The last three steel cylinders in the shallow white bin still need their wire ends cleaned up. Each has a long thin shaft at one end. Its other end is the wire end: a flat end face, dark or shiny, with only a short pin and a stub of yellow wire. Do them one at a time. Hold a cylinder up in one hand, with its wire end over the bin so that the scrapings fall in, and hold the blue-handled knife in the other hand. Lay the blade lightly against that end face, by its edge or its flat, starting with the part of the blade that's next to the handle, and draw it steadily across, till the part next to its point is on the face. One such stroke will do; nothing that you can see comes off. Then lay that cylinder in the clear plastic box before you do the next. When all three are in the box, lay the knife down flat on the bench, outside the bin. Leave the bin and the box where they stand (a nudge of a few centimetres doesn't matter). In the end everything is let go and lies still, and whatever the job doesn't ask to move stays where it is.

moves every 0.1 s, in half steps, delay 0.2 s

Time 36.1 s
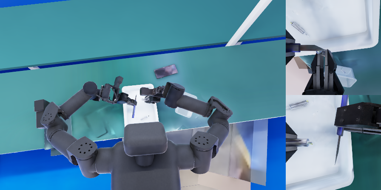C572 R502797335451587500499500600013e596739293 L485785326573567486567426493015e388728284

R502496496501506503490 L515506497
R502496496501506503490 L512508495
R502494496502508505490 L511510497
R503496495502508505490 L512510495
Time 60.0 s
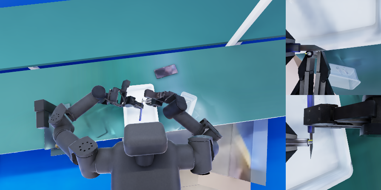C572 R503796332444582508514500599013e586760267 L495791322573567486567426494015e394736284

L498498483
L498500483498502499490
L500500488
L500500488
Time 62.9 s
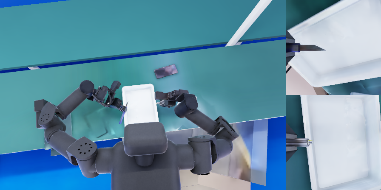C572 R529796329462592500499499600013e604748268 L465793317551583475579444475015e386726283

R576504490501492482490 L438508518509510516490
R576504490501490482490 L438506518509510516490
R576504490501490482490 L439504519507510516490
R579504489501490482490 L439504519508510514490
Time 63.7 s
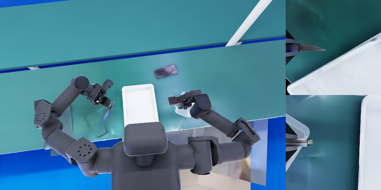C572 R559797325485599499484499599013e619730263 L440797322526594478584467456015e384720284

R540532490500496488490 L455508512509510512490
R518546492498498492490 L473516508508508511490e492484498
R511564497500500491490 L473530508511510513490e495484502
R504560493499500493490 L474526506509510512490
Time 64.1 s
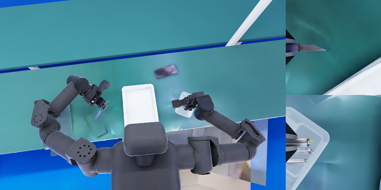C572 R568802325495600500480499598013e622727261 L429800324513598483582480447015e383718283

R503550495 L486530504508508511490
R502544501 L497536505509508509490
R504542497499502497490 L503536499508508507490
R503534499 L502528501506506506490e502492508
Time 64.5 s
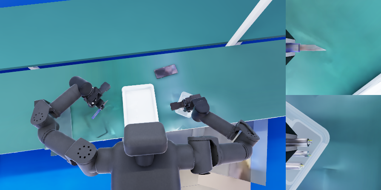C572 R569813324498600501479499598013e619732261 L425806325504599489580490440015e382717283

R501520498 L501516503e502484513
R503514499 L497510505503502504490
R503514499 L499512506504502505490
R503514499 L501514507504502505490
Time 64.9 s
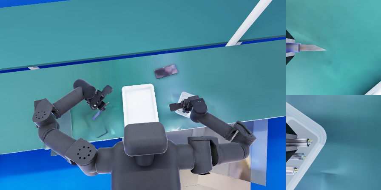C572 R569819324499600501480499598013e617735261 L425812324500600491578495437015e383717284

R503512499 L501512503504502502490
R503510499 L500510504
R503510499 L500510504504502502490e502490508
R503510499 L500510504e503488511
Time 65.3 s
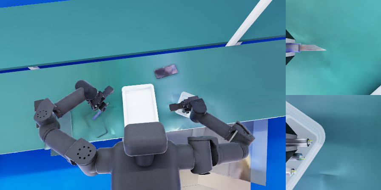C572 R569821324499600501480499598013e617736261 L425814324497600493577498436015e384717285

R503510499 L500508504503502504490
R503506499499500497514 L500504504
R503502499499500497512 L502500505
R503500499501500498510 L499498506
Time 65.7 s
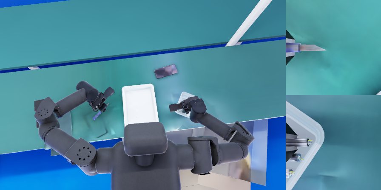C572 R569822324499600501480499598014e616736261 L425817324495600495576500435015e384716286

R504502497 L499498506
R504502497 L499498506
R504502497 L499498506
L500498504
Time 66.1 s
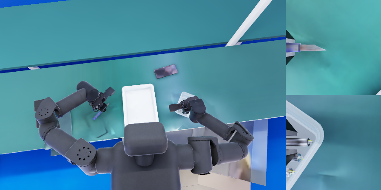C572 R569822324500600501479499598024e616736261 L425817324495600495576500434015e384717286

hold
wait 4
R500484500 L500514500
R500468500 L500528500
R496444503 L500530496
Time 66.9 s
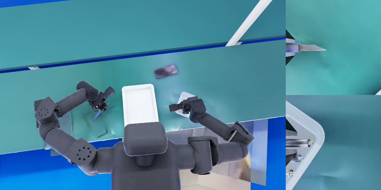C572 R569822324501600501480499598024e616736261 L425817325495600495576501435015e384717286

R497428505 L501526494
R498428508 L500520496
R498428508 L500516496
R497432505 L500514496
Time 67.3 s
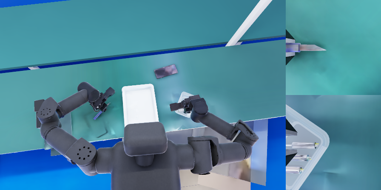C572 R569812323501600500480500598024e619731261 L425821326495600496576501435015e385718286

R498440508 L502512496
R498452508 L500510496
R497470505 L502506496
R497474505 L502504496498502499515
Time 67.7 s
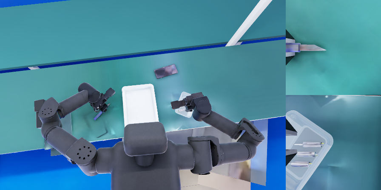C572 R569800323501600500480500598024e622726262 L425824325495600496576501435015e386719287

R498474504 L502502496500502500515
R499472506 L499502497500500500513
R497478505
R497480505
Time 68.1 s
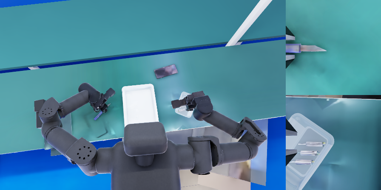C572 R569796323501600500480500598024e623724262 L425824325495600496576501435027e386720287

R498482504
R500484504 Le502492505
R498486504 Le502490505
R498484504
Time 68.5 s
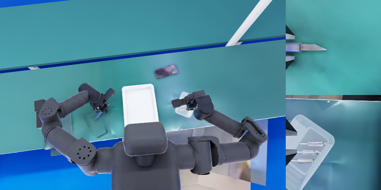C572 R569793324501600500480500598024e623722262 L425824325496600495576500435029e386720287

R497486505
R499492506
R498496504
R498496504
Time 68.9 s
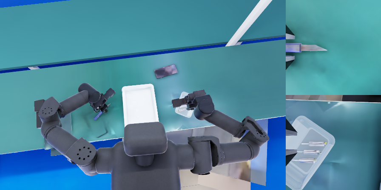C572 R569791324501600500480500598024e624721262 L425824325496600495576500435029e386719287

R498496504
R498496504
R498496504
hold
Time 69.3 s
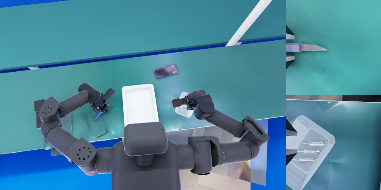C572 R569790324501600501480499598024e624721262 L425824325496600495576500435029e386718287

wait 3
L500486500
L500474500
L498446504
L498424504
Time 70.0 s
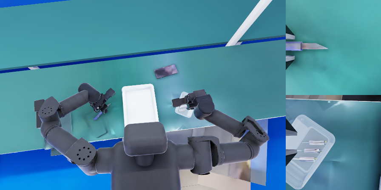C572 R569790324500600501480499598024e624721263 L425822324496600495576500435029e385717287

L498410508
L498410508
L498422508
L498434508
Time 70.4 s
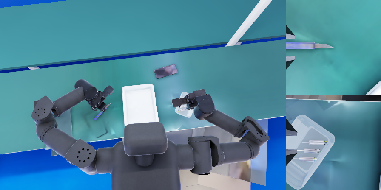C572 R569790324500600501480499598024e624721263 L425808324496600494576499435029e383712286

L497464505
L497488505
hold
hold
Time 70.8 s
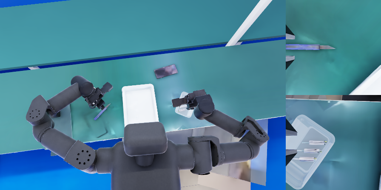C572 R569790324500600501480499598024e624721263 L425798325496600495576500435029e381707285

hold
hold
hold
hold
